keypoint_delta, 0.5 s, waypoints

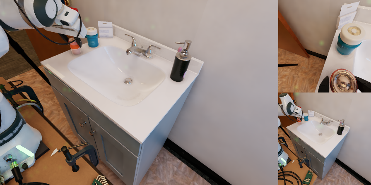R -294 384 700, 12 90 42, 96 0 -28, 52. Camera 432, 5 71 70, 100 -7 0

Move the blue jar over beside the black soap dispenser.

R501478500474500509528500492
